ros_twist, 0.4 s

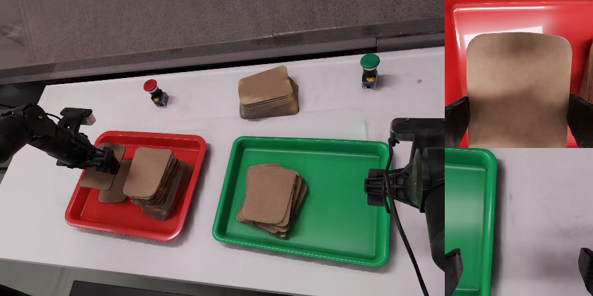R 257 -301 130, 35 -1 -93, -4 -100 0, 99. L 324 337 95, 11 -1 -99, -13 -99 -1, 84. Camera 10 -212 716, 46 34 -82, 14 -94 -31

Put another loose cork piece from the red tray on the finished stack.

right_twist: {linear: {x: 0.000, y: 0.000, z: 0.000}, angular: {x: 0.00, y: 0.00, z: 0.00}}
right_gripper: {position: 0.100}
left_twist: {linear: {x: -0.034, y: -0.275, z: 0.033}, angular: {x: -0.02, y: 0.02, z: -0.01}}
left_gripper: {position: 0.077}
